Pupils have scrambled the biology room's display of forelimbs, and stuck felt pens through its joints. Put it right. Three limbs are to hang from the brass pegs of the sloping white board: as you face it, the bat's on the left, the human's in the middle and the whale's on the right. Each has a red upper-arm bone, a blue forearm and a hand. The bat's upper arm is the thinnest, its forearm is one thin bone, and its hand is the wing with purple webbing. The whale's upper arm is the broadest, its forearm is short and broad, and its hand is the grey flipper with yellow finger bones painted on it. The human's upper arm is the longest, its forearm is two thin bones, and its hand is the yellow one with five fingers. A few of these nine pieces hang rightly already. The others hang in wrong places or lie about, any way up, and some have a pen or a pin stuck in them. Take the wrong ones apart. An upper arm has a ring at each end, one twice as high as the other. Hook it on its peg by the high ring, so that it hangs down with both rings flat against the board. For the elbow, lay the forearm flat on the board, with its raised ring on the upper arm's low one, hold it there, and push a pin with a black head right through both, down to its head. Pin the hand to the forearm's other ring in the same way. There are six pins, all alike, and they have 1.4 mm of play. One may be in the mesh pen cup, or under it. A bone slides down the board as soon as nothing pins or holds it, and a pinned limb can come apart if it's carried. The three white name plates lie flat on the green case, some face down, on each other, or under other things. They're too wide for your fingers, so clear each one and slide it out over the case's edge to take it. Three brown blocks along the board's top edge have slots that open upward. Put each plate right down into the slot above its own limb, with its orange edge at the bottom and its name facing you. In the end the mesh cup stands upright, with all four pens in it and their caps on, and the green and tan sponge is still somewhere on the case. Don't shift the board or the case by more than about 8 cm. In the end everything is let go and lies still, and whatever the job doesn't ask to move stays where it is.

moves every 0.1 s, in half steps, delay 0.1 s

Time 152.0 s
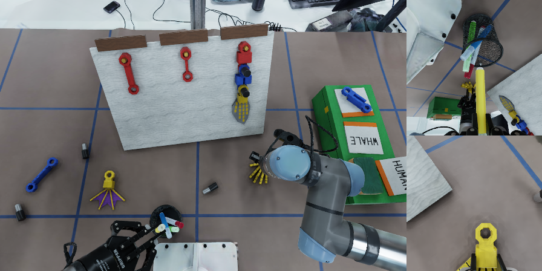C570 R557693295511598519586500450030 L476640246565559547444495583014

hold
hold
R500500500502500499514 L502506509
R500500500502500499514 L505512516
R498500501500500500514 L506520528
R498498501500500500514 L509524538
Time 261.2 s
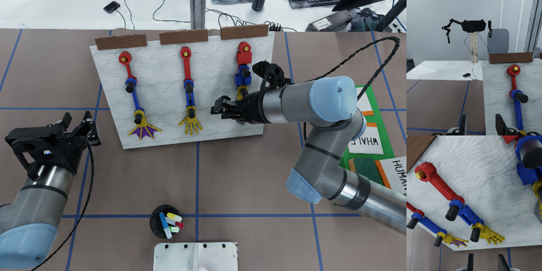C570 R515641322442576528579561498039 L421624313489540591599502510044

R718476508533472461505 L442444536508496497500
R717482511534468455505 L464466522
R718492515535462449506 L480480513
R717498521533458443505 L489490506
R718506525530452440506 L495494504
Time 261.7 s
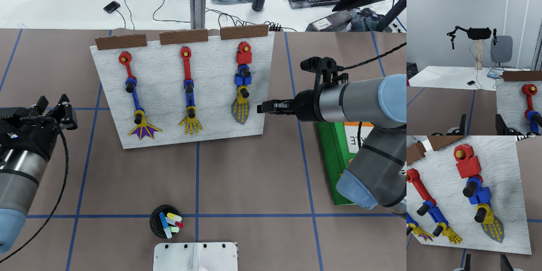C570 R547638323454582534589542520044 L413616319488537592599500512044

R717512528528448434506 L498496501
R717518533523442431506
R716524536519438428505
R714530540512432426506
R714536543507428422506
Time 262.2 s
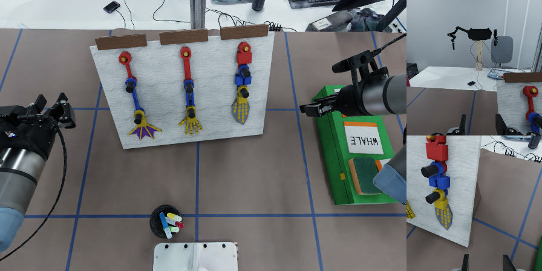C570 R580641328474590536587506549051 L412615319488537592599500512044

R712544547500424423507
R711548550493420423506
R710554551482416426507
R708556552474412427506
R703558556464410435507
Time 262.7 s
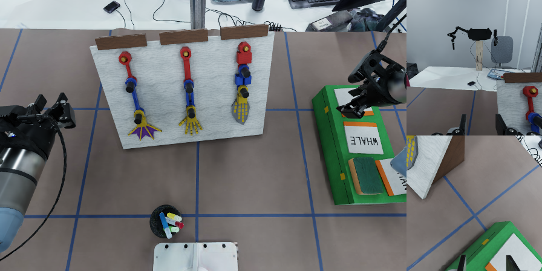C570 R612648335498595530557477579059 L412615319488537592599500512044

R702558557456410438506
R688554552452416449506
R674550550451424457506
R644542540455438469500
R617534533461452477500
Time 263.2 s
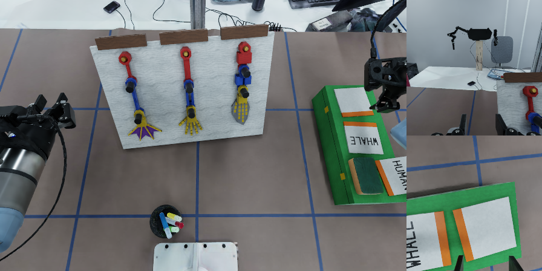C570 R641657343519597512510486598066 L412615319488537592599500512044

R578520522472468486500
R548512514483480490500
R524504509491490494500
R512500506496494498500
R505498506
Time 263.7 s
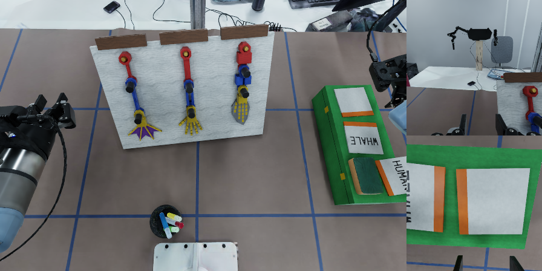C570 R653660346525597502492500600068 L412615319488537592599500512044

R504498505
R501498504
hold
hold
hold
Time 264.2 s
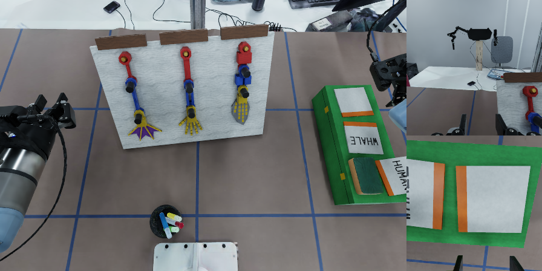C570 R654660346526597502491500600068 L412615319488537592599500512044

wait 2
R497520500
R496542501
R494556499
R496562498
R498556497
R500546497
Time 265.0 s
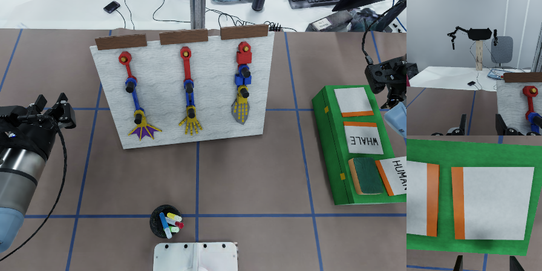C570 R653665347525597502491500600068 L412615319488537592599500512044

R500536497
R500528497
R498522497
R492516496
R488512497
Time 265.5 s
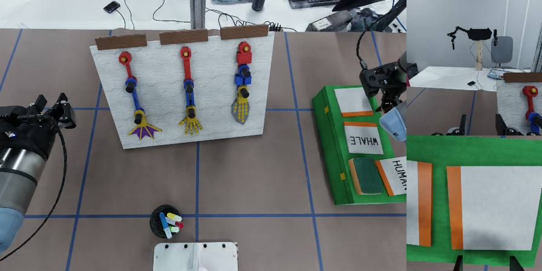C570 R653670347525597502492500600068 L412615319488537592599500512044

R486508498
R484504502500494500500
R484502505500490500500
R484502505500488500500
R483502508500486500500
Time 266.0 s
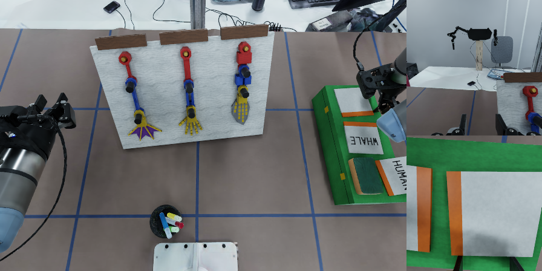C570 R651671347525597503490500600068 L412615319488537592599500512044

R483502508500484500500
R482500509500484500500
R484500509500484500500
R484500509500484500500
R484500509500484500500
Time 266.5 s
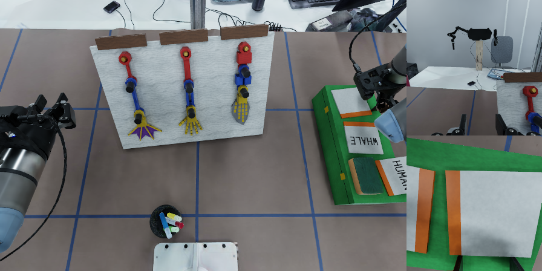C570 R649671348525597505483500599068 L412615319488537592599500512044

R483500508500482500500
R483502508500482500500
R483502508500482500500
R482502509500484500500
R482500509500484500500
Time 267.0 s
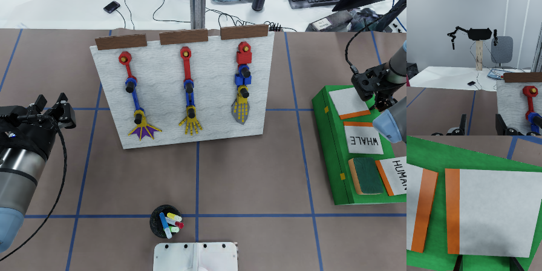C570 R647671349525597507475500597068 L412615319488537592599500512044

R482500509500484500500
R483500508499484498500
R482502506499484498500
R482502506500484500500
R482502506500484500500
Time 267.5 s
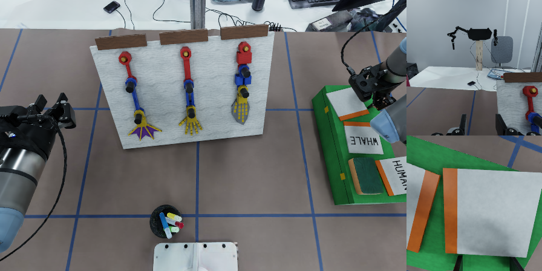C570 R645671351524597508467500595068 L412615319488537592599500512044

R482500506500482500500
R482500506500482500500
R482500506500482500500
R481500504500484500500
R481500504500484500500
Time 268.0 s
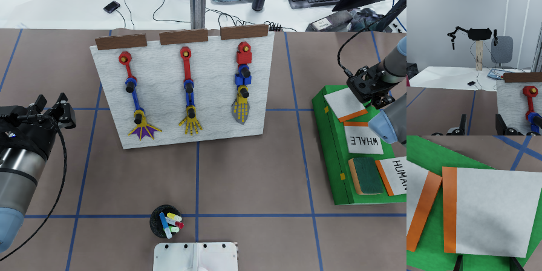C570 R643671352524597510460500591068 L412615319488537592599500512044

R481500504500484500500
R481500504500484500500
R481500504500484500500
R481500504500484500500
R481502504500482500500
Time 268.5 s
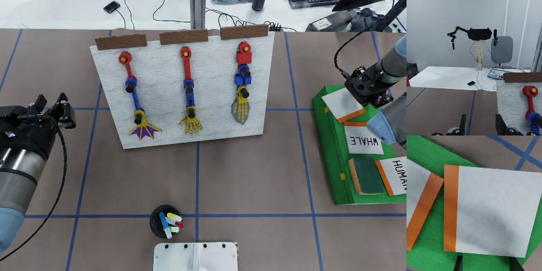C570 R640671352523597512453500588068 L412615319488537592599500512044

R481502504500482500500
R481502504500482500500
R480500503500484500500
R480500503500484500500
R480500503500484500500
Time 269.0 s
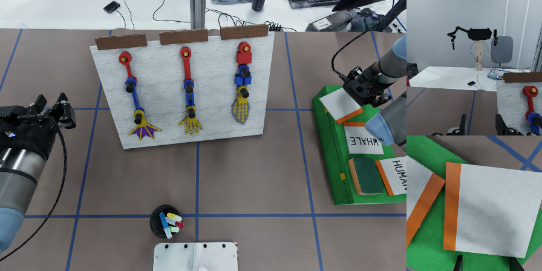C570 R638671353522597514445500584068 L412615319488537592599500512044

R481500502500484500500
R481500502500484500500
R481500502500484500500
R481500502500484500500
R480500500500482500500
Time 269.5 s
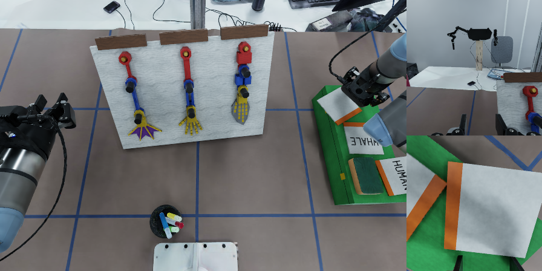C570 R636671353521597516439500579068 L412615319488537592599500512044

R480500500500482500500
R480502500500482500500
R480502500500484500500
R482502499500484500500
R482502499500484500500
